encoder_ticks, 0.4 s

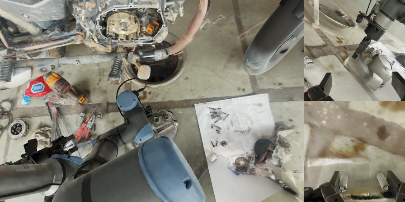R joints -52 -117 -128 -25 90 3, 439 14 26, -1 -1 -100, 57 -82 0, 71. L joints 11 -103 -147 -93 59 134, 253 258 154, 66 -71 -25, -49 -66 58, 88. Camera 290 -176 944, 26 16 -95, 21 -97 -10
1461,713,592,1763,3072,2082,71,2176,873,379,987,2724,3573,88

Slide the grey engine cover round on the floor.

1434,728,548,1798,3073,2266,30,2176,873,379,987,2724,3573,88
